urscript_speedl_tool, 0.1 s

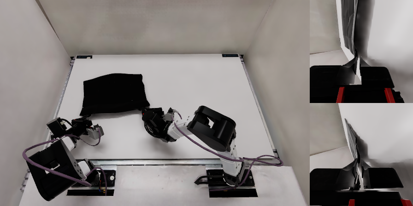R -65 824 460, -23 44 87, 12 90 -42, 10. L -355 812 410, 35 47 81, 14 83 -54, 9. Camera 859, -1 85 52, 100 1 0

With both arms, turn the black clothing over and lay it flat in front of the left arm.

speedl(in_tool([0.004, -0.008, -0.003, 0.02, 0.00, 0.03]), a=5) # right
rq_move(165) # right
speedl(in_tool([-0.004, 0.000, -0.003, 0.00, 0.00, 0.00]), a=5) # left
rq_move(167) # left
